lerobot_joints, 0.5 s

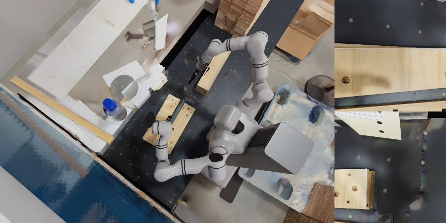R joints -72 -42 -28 -90 -17 -43 180, 368 -190 147, 12 25 -96, 15 -96 -23, 62. L joints -54 -73 96 96 92 105 -241, 329 149 150, 6 -27 -96, 10 -96 28, 62. Camera 210 329 1306, 14 -20 -97, -82 -57 0
{"right_j1.pos": -71.9, "right_j2.pos": -41.7, "right_j3.pos": -28.1, "right_j4.pos": -89.9, "right_j5.pos": -16.9, "right_j6.pos": -43.3, "right_j7.pos": 179.7, "right_grip.pos": 100, "left_j1.pos": -54.0, "left_j2.pos": -73.0, "left_j3.pos": 96.5, "left_j4.pos": 96.3, "left_j5.pos": 91.8, "left_j6.pos": 104.6, "left_j7.pos": -240.8, "left_grip.pos": 100}

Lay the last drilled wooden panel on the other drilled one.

{"right_j1.pos": -69.7, "right_j2.pos": -52.6, "right_j3.pos": -26.6, "right_j4.pos": -84.7, "right_j5.pos": -14.6, "right_j6.pos": -41.8, "right_j7.pos": 185.5, "right_grip.pos": 100, "left_j1.pos": -46.2, "left_j2.pos": -69.9, "left_j3.pos": 94.8, "left_j4.pos": 91.7, "left_j5.pos": 92.9, "left_j6.pos": 103.4, "left_j7.pos": -228.4, "left_grip.pos": 100}
